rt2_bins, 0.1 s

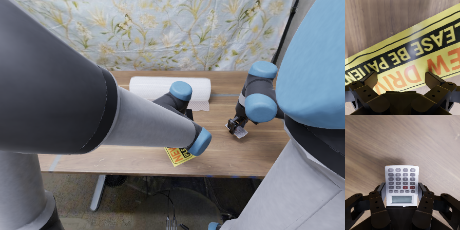R 482 -261 62, -1 0 -100, -55 84 0, 53. L 471 45 5, 2 20 -98, -100 -5 -3, 85. Camera 44 6 627, 67 2 -74, 2 -100 -2

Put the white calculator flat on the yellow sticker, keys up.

0 128 134 128 128 128 128 165 128 130 138 128 128 128 0
